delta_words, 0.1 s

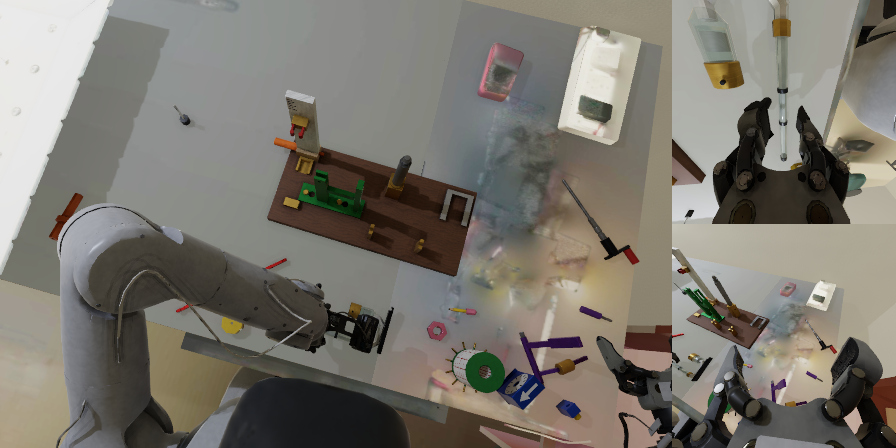R 465 711 -10, -12 26 96, 99 -2 13, 121. L -27 999 -19, 16 98 -13, -29 -8 -95, 32. Camera 1031, 0 98 21, 100 0 0

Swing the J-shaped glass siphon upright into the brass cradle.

L down 8 tipaway 0 close 1
